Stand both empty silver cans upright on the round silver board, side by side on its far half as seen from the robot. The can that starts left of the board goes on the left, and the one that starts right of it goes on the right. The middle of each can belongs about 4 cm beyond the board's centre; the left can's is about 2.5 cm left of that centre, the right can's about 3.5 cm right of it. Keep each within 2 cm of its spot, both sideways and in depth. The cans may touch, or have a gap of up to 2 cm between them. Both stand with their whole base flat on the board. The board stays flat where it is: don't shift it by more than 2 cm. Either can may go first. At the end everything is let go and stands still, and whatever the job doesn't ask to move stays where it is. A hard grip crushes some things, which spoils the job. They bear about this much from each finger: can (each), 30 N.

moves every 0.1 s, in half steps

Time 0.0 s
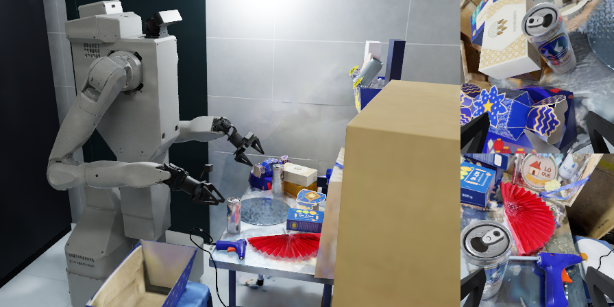C520 R494686628588535467477470407089e342676673 L535688744572562470437541434089e399680803

R498498501501498502500 L502488499501502502500
R498496505503494501500 L501480502500504504500
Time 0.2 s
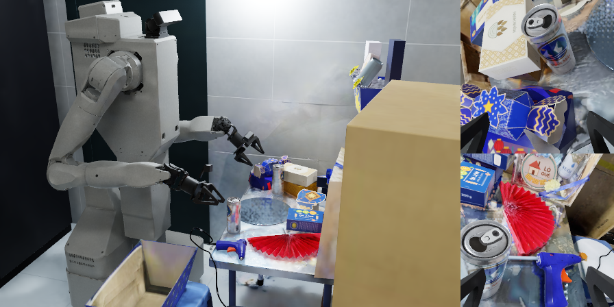C520 R494686628588536468478470407089e341676673 L535687743571563469436540434089e401680804

R496496508506488504500 L515462499501512508500e547508510
R495494508507484508500 L524454495500516513500e573512513
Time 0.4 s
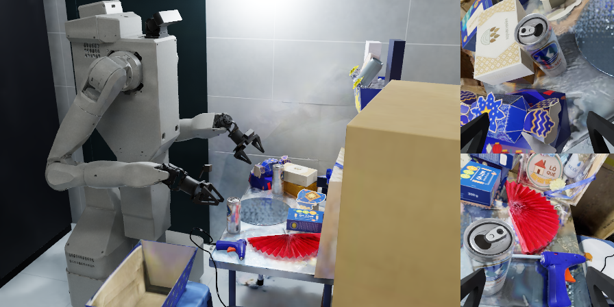C520 R493686629588538472482473405089e341675670 L535684742566566464430536439089e406681805

R494494507508480510500 L550454496502516510500
R496492508508476510500 L560464490500522511500
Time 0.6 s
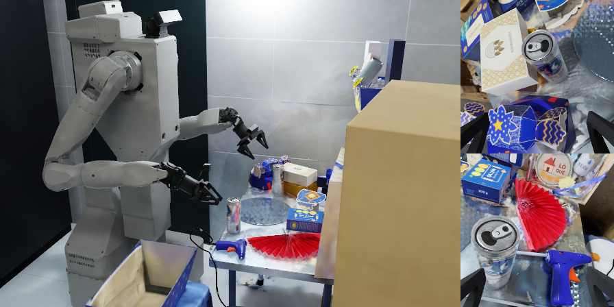C520 R493686629589542480490475404089e340674666 L539679740561568459425534444089e416682808

R498496507508476510500 L559484491501524515500
R501494508508476510500 L556494496501522515500e599500503
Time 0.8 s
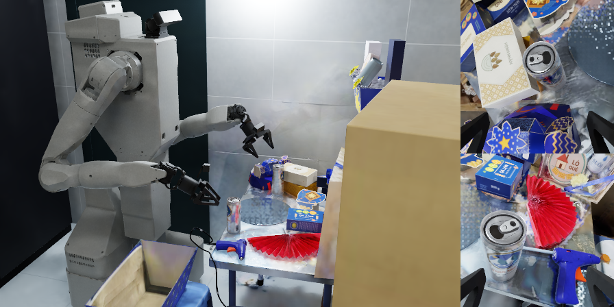C520 R492686630588546489499479402089e339673660 L544678739552572454418529451089e427681812

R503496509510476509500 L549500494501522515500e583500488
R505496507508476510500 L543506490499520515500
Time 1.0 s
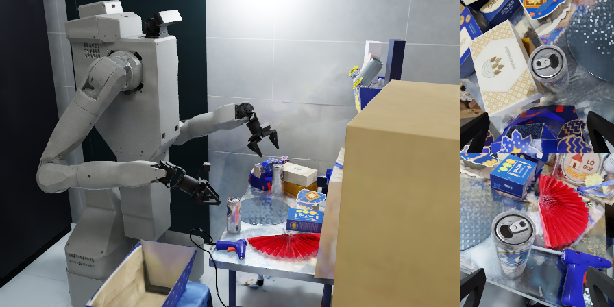C520 R492685631587549498508483402089e339672654 L549679738545574451413525458089e435681811

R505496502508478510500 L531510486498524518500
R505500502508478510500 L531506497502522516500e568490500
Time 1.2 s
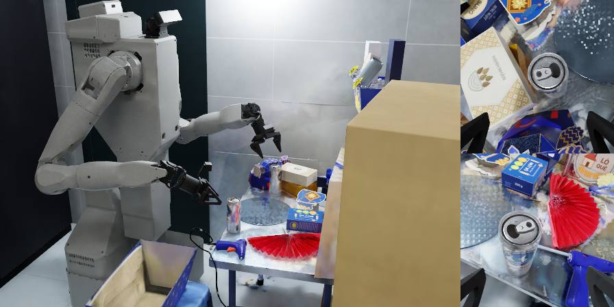C520 R493685632585552507516486402089e340671649 L550680736535577446408518467089e442680812

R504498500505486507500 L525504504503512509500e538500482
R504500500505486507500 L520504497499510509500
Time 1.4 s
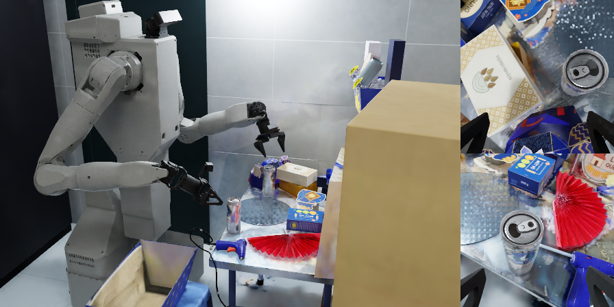C520 R493685632584553512521488403089e341670644 L553680737531578446406517471089e447679811

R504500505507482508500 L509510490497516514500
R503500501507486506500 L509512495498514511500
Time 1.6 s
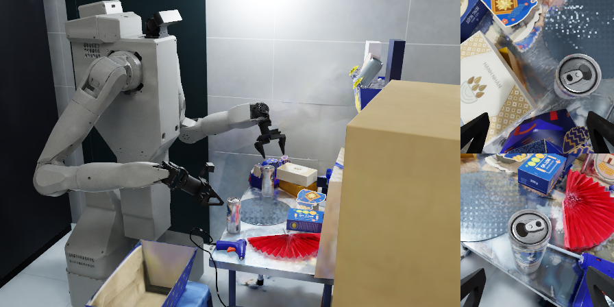C520 R493686632581555518527492404089e342669641 L553681735523579443403511477089e450679810

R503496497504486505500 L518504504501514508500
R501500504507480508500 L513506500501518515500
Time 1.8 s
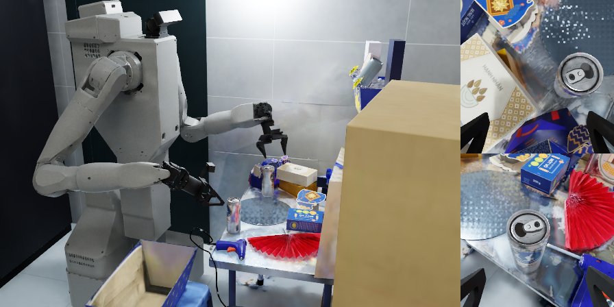C520 R493686633579556524532495405089e343668637 L554682734517580442402508483089e454677811

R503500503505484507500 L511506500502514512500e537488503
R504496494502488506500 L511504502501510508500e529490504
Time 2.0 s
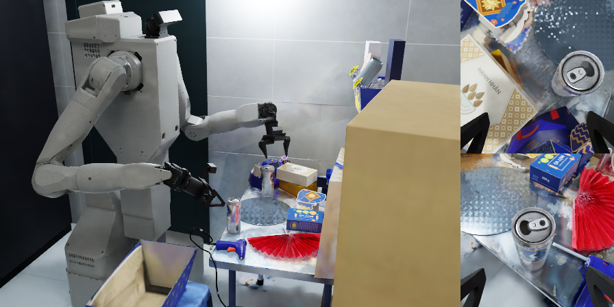C520 R493686632577558528537497407089e344667633 L555682734511581442401505488089e458676812

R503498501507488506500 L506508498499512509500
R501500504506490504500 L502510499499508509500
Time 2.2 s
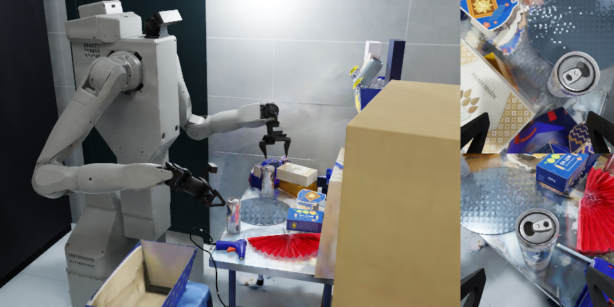C520 R493686633575558532540500408089e345667631 L555683733507580441400502492089e460675812

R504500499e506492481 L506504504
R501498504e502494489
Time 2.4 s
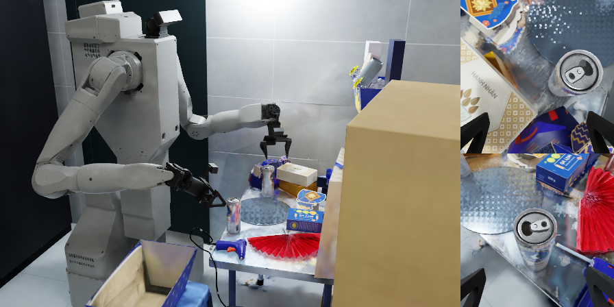C520 R494686632574558533541500409089e346666629 L556683734505581441400501492089e461675812

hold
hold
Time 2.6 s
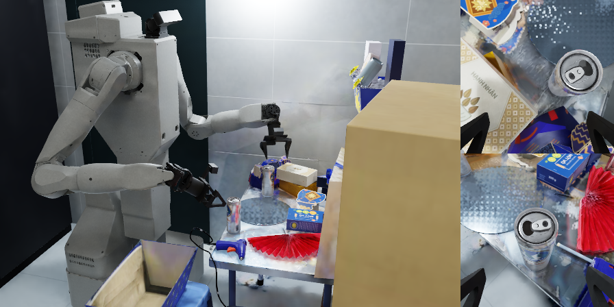C520 R494686632574558533541500409089e346666629 L556683734505581441400501492089e461675812

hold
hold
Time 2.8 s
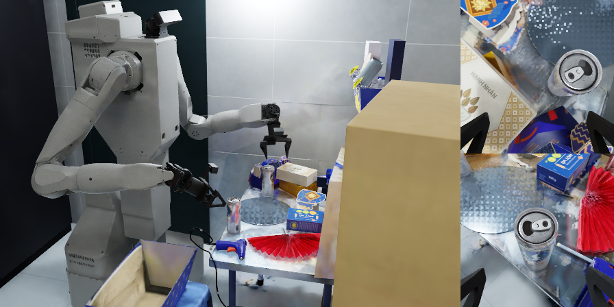C520 R494686632574558533541500409089e346666628 L555683734505581441400501493089e461675812

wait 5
R508506504 L488500496500506500500
R514510508 L476500492500514500500
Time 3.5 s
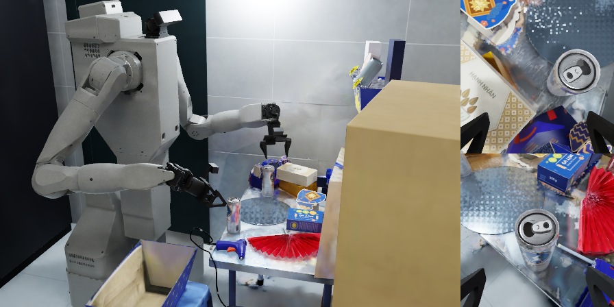C520 R494686633574559534542501409089e347666628 L555683733504581441400500495089e461675812

R526518512 L464510479500522500500
R534524511 L457522471500526500500e506484534
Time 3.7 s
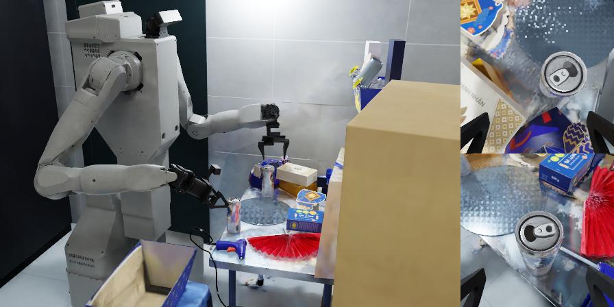C520 R497689635573559534542501409089e349667628 L550684730498580440400500503089e461674814

R542528514500502500495 L463540463500526500495e514482531
R545528513500502500495 L479552467504526499495
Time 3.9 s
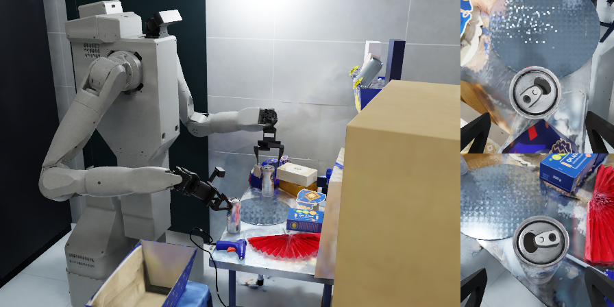C520 R500692637573559534542501409086e352669629 L545689726491580441401499514086e462673816

R530516506499500498492 L501532487503512497492
R525512504499500498492 L504520482499510498492
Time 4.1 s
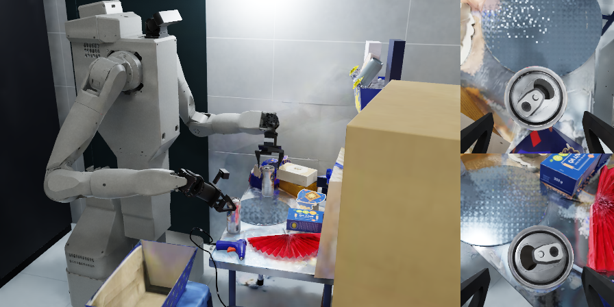C520 R503693638573559535542501409080e355670630 L545692725489581442402500518079e463672816

R525516504497502499492 L497528475497514499492e523488504
R522518509 L497530474500510500500e522488509
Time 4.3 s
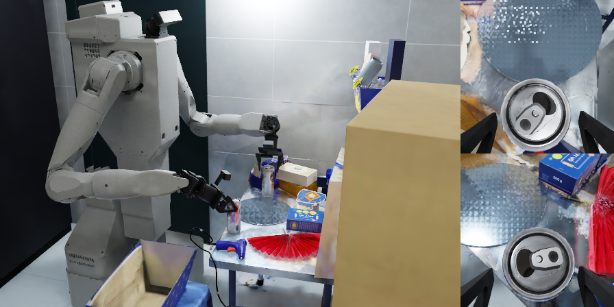C520 R505695638573559534542500409074e357671630 L544696721486580442403500523074e465672815

R520510508 L498522488
R511506502500500500492e509500495 L511508500501498497492
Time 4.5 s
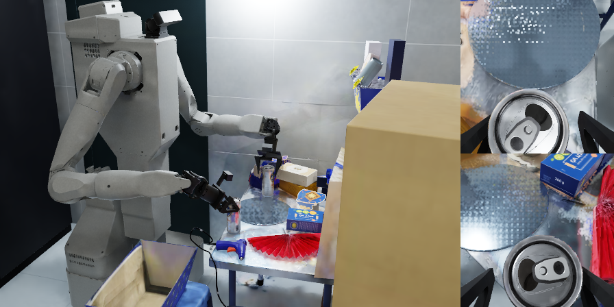C520 R506696639573559534542500409074e358672631 L543697720485580442403500524074e465672816

R507506497500502500495e505498492 L506506498499498498495
R504502499500500500492 L501504497500500500492e507494508
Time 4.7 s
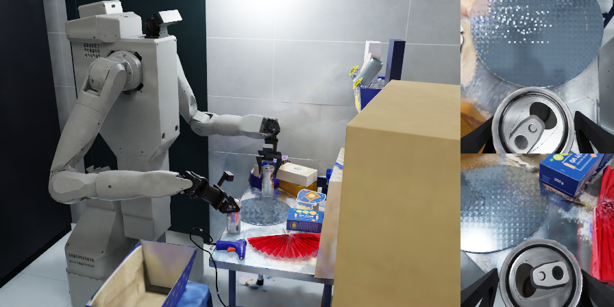C520 R507696640573559534542500409066e359672630 L544698720486580442403500524066e466672816

R501502497500500500492 L501502497500500500492e507494508
R501500497500500500492 L503500501500500500492
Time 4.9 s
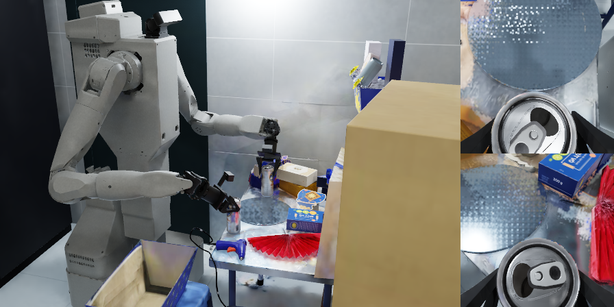C520 R508696639573559534542500409059e359672630 L544698720485580442403500524059e466671817

R499502498500502500492 L505500502502498499492
R499502498500502500492 L503500503502500499492
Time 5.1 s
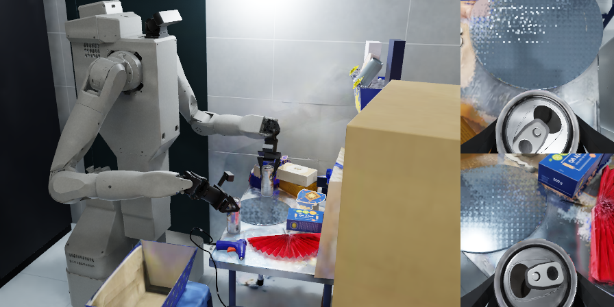C520 R508696639573559534542500409054e359672630 L544698720486580442403500524054e466671817

R500502500500500500492 L501500502500500500492
R500492500500500500492 L502492499500500500492
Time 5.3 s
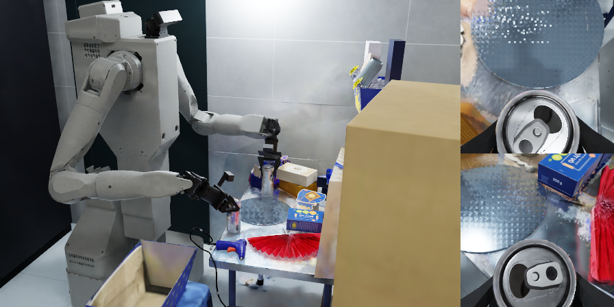C520 R508696639574559534542500409052e359672629 L544698720486581442403500523052e466671817

R500484500500500500492 L499486498500500500492
R507472508500500500492 L500470487500500500495
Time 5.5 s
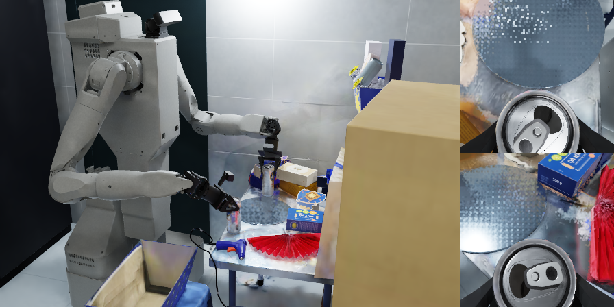C520 R508696639573559534541500409051e359672629 L545697720486581442403500523051e467671817

R518460513500500500506 L502460478500500500506
R520464514 L504466475e529486502
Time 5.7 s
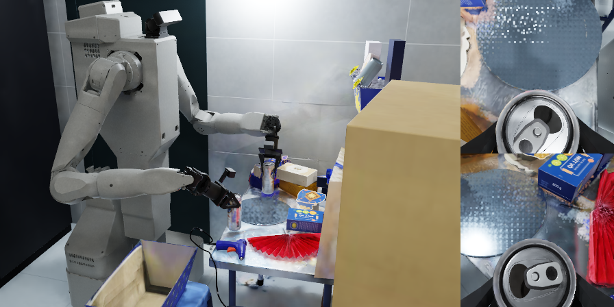C520 R509692640573559533541500409051e361672629 L545693718486580442403500523051e469670816

R518476513 L503480480e524486506
R511490513 L502490489
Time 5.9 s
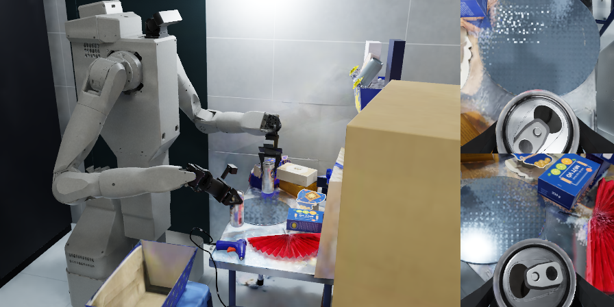C520 R511690641573559534542500409051e363672629 L545692715486580442403500524051e471669817

R511494513 L505492492
R507496508 L502494493
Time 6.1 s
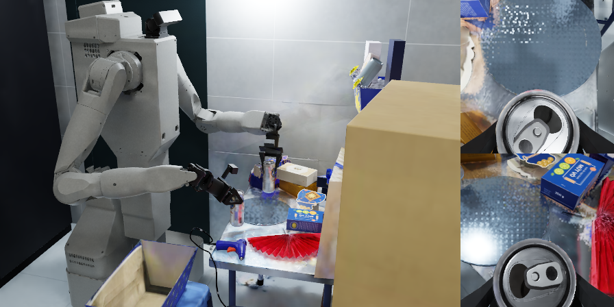C520 R511690642573559534542501409051e363673629 L545691715486580442403500523051e472668816

R506494500 L500496494
Re501496491 L497500497
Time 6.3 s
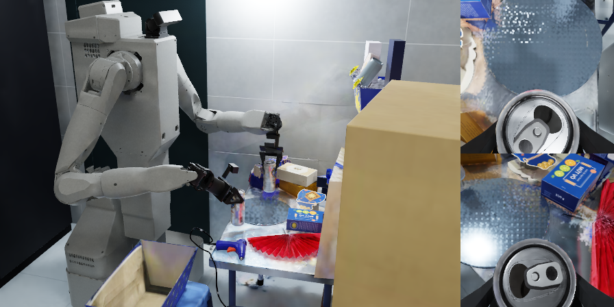C520 R512690642573559534542501409051e364673629 L546690715487580442403500523051e472668816

Re499496492 Le505496507
Le505496507
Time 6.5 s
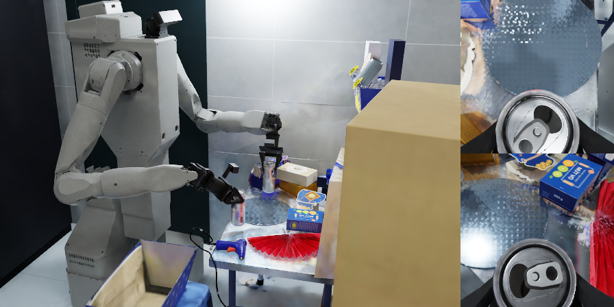C520 R512690642574559534541500409051e364672628 L545691715486580442403500524051e472668816

hold
hold
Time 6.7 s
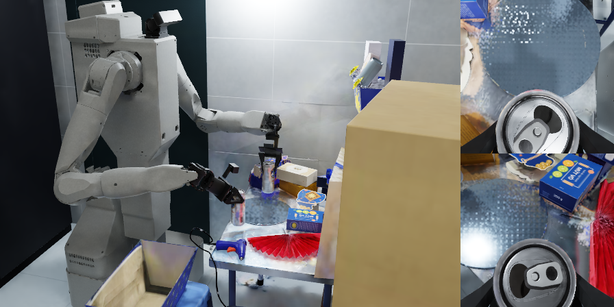C520 R512690642574559534541500409051e364672628 L545691714486581442403500524051e472668817

hold
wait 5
R508498510
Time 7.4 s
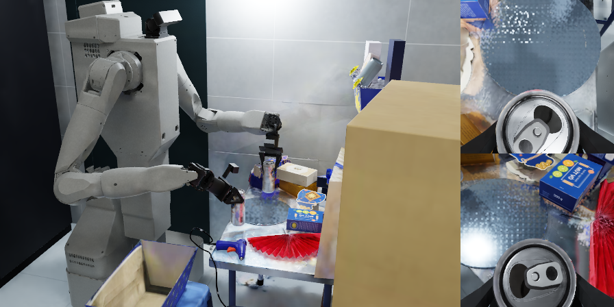C520 R512690642573559534542500409051e364672628 L545691715486581442403500523051e472668817

R517498517 L501500497
R536498529 L500500496
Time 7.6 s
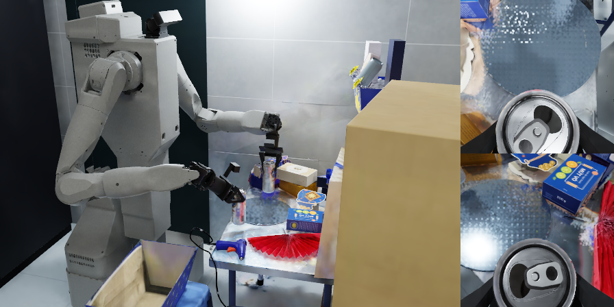C520 R514689645573559534542500409051e366673629 L545691715486581442403500523051e473668817

R551498539 L502500493
R560498546 L499500492
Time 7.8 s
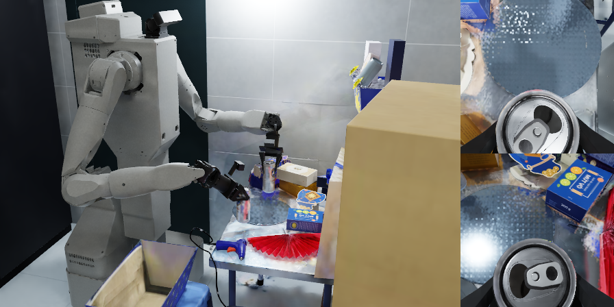C520 R517690648573559534542500409051e370675630 L545690714486581442403500523051e473668817

R564494546 L499500492
R556494537 L499502492e508494504
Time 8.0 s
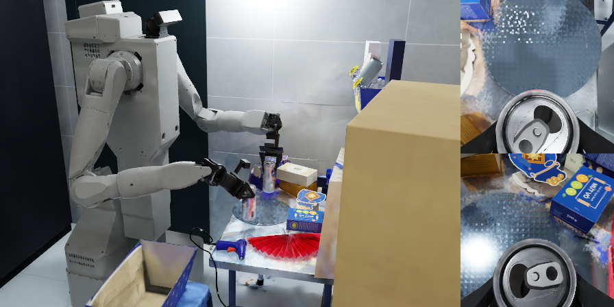C520 R523690653573559534542500409051e376677632 L545690714486581442403500523051e473668817

R556494537 L498500490e508494504
R556498541e558510517 L500500494
